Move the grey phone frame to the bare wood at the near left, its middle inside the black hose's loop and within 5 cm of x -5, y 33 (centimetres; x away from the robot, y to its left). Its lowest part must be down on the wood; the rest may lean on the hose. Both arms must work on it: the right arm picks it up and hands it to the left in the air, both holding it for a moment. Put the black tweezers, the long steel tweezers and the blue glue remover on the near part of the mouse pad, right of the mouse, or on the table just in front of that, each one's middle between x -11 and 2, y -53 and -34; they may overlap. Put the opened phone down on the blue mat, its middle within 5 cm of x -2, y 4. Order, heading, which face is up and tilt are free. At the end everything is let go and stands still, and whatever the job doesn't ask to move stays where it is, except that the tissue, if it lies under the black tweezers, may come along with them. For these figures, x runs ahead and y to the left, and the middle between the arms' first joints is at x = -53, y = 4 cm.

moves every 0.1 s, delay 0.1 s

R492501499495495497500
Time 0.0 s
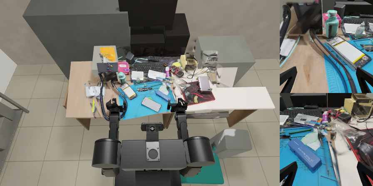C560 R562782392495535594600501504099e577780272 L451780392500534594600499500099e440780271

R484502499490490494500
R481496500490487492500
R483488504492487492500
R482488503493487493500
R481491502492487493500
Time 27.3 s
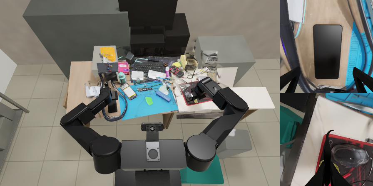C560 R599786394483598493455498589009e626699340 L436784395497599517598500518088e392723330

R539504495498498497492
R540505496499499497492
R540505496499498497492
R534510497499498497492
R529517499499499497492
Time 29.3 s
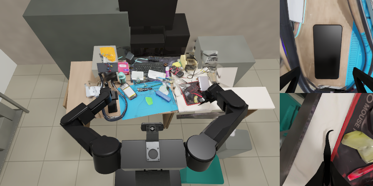C560 R622799393485599492449499586009e624701342 L436784395497599517598500518088e392723330

R500508496
R501508496
R500506497
R500503499
hold
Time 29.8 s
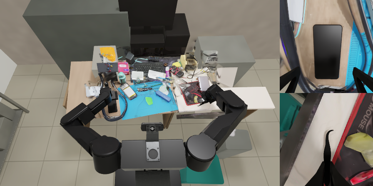C560 R621801393485599491449500586009e624702342 L436784395497599517598500518088e392723330

hold
hold
R501500499499500500522
R501499499499500500522
R497483501500500499518
R491465504
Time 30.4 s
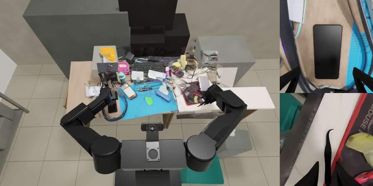C560 R622801392487599490449502586028e624701342 L436784395497599517598500518088e392723330

R477462510502503502500
R474469512503507502500
R468484509502509503500
R465489508502509503500
R463493509502509503500
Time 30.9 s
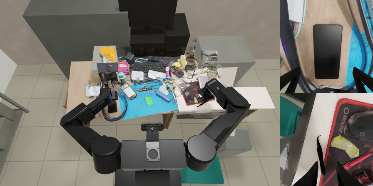C560 R615790395488599492462503593030e625697341 L436784395497599517598500518088e392723330

R459495508501509503500
R459494510501509503500
R462493511502510503500
R466494511502511503500
R471495510501512503500e495510503
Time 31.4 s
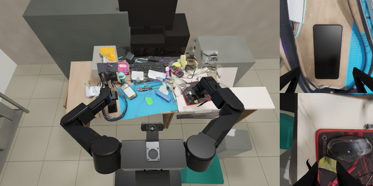C560 R598789397487599495480502598030e624705342 L436784395497599517598500518088e392723330

R472496510501512502500e494503505
R477497509501511498500
R473495509501511500500
R471497507500509500500
R467499505500508501500
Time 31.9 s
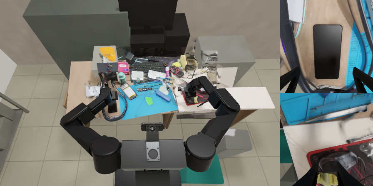C560 R584787403487599500507501600030e620709344 L436784395497599517598500518088e392723330

R464499504501508501500
R463498502500508501500
R463498502500508501500
R462498504501508501500
R461498503501507502500
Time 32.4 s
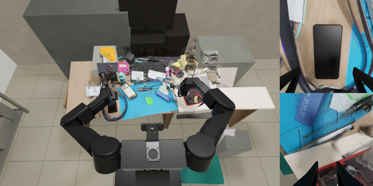C560 R571788406489599503527500596030e616712346 L436784395497599517598500518088e392723330

R462498503501508503500
R462496504501509503500
R462495504501508502500
R461495505501508503500
R463496505501508503500
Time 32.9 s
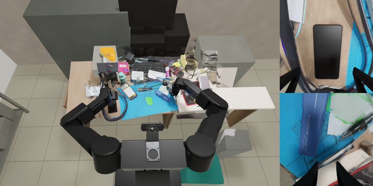C560 R557790408491599506546499589030e610717350 L436784395497599517598500518088e392723330

R469496503501506503500
R474495502501504503500
R482494501501502502500
R483494501501502502500
R484495502501502502500
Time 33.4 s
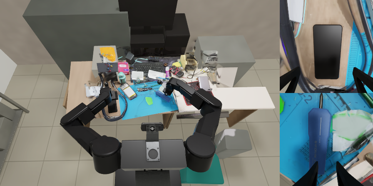C560 R548790410492599507557499582030e604720353 L436784395497599517598500518088e392723330

R483495501501501503500
R485495502501502503500
R488495502501502502500e496494505
R487495502501502502500e495493506
R488494502501501500500
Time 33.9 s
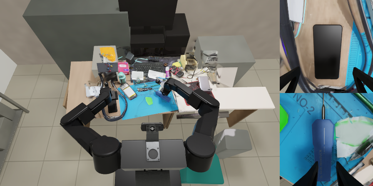C560 R543792410491599507561500579030e601721354 L436784395497599517598500518088e392723330

R489489505
R492489504
R496490504
R496490504
R496490504
R496490504
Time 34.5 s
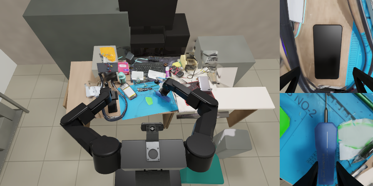C560 R541792410491599507562500578030e600721355 L436784395497599517598500518088e392723330

R496492503
R497495501
R499498500
hold
hold
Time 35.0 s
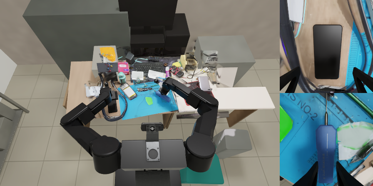C560 R540790411490599508562500579030e600720355 L436784395497599517598500518088e392723330

hold
R500508500500500500532
R500515500500500500532
R501520499500500499519
R503518498
R504520495497501498500
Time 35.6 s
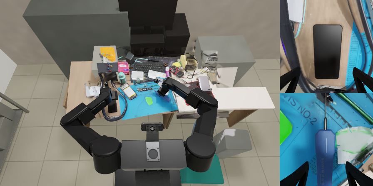C560 R539791412488599510561499579061e599720355 L436784395497599517598500518088e392723330

R504519497498501498500
R503519497
R503519496
R504520496
R504519497
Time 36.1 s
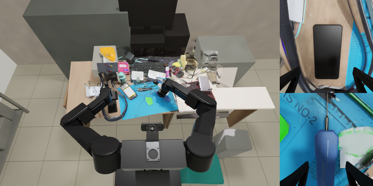C560 R539795412489599510561499579061e598722355 L436784395497599517598500518088e392723330

R504518496
R503514496
R504512496
R503510497
R503510497
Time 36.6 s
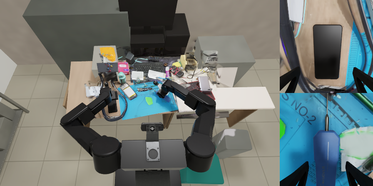C560 R539797412489599510561499579061e597723355 L436784395497599517598500518088e392723330

R503510497
R504510497
R503508497
R502505499
hold
hold
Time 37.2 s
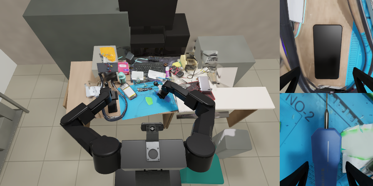C560 R540800411490599509562499579061e597724355 L436784395497599517598500518088e392723330

hold
hold
R500500500500500500460
R500500500500500500460
R500500500500500500460
R500500500500500500464
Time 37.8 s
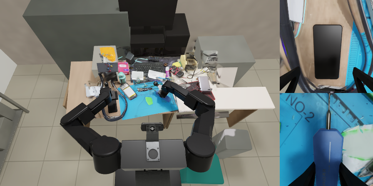C560 R540800411490599509562499579037e597724355 L436784395497599517598500518088e392723330

R500500500500500500464
R500500500500500500464
R500489500
R500478500
R499467501
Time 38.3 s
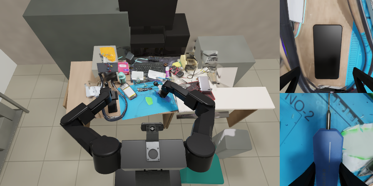C560 R540800410491599507562500579037e597724355 L436784395497599517598500518088e392723330

R498460504502499502490
R500467508503500503490
R500479507503500503490
R500490502
R500491502
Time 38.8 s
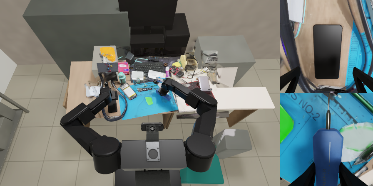C560 R539792410491599507561500579037e599721355 L436784395497599517598500518088e392723330

R501491502
R501491502
R501492503
R500493503
R499495502
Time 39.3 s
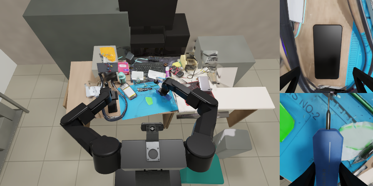C560 R540791410490599507561500579037e600720355 L436784395497599517598500518088e392723330

R500497501
hold
hold
hold
hold
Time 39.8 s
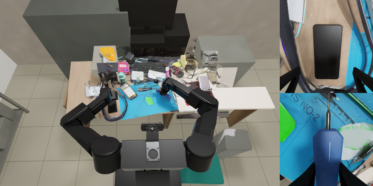C560 R540790410490599508561500579037e601719354 L436784395497599517598500518088e392723330

hold
R511498498501497499490
R523496496501493499490
R533496496501493499490
R534498496501493499490
R530499494501492499490
R529499493501492498490
